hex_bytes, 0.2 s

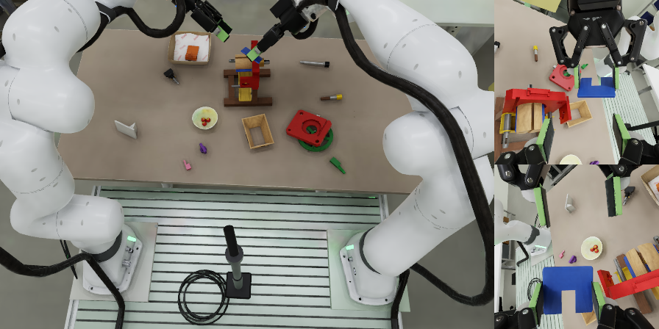R 26 798 656, -71 62 -33, 20 62 75, 60. L -45 782 708, 74 51 -44, -8 -58 -81, 76. Camera 1076, 1 92 38, 100 -1 0

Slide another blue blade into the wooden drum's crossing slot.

8A58007CA878866826C738358737DA70D9377C2251
